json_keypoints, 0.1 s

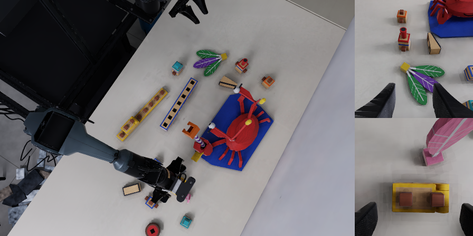R 465 -230 54, 34 1 -94, 2 -100 0, 83. L 232 279 203, 77 -7 -63, -10 -99 -1, 41. Camera 453 -195 964, -12 18 -98, 84 55 0
{"right": {"points": [424.7, -230.6, 166.5, 464.1, -178.5, 53.5, 466.3, -281.2, 53.6]}, "left": {"points": [139.8, 287.6, 279.3, 229.1, 249.1, 202.8, 235.2, 309.8, 203.6]}}

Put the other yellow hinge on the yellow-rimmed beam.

{"right": {"points": [431.8, -231.7, 148.2, 470.1, -178.3, 35.2, 472.2, -282.0, 34.5]}, "left": {"points": [140.0, 287.7, 279.3, 229.3, 248.7, 202.6, 235.4, 310.4, 203.5]}}
